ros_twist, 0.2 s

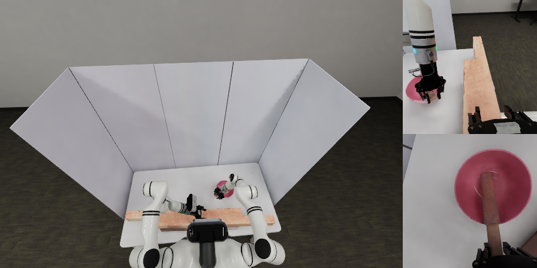R 418 -119 120, 7 32 -95, -83 -51 -23, 31. L 252 -8 241, -2 -71 -70, -100 2 0, 51. Camera -77 34 1421, 66 -4 -75, -5 -100 1

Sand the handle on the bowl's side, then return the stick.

right_twist: {linear: {x: 0.004, y: 0.000, z: 0.002}, angular: {x: 0.00, y: 0.00, z: 0.00}}
right_gripper: {position: 0.039}
left_twist: {linear: {x: 0.000, y: 0.000, z: 0.000}, angular: {x: 0.00, y: 0.00, z: 0.00}}
left_gripper: {position: 0.051}
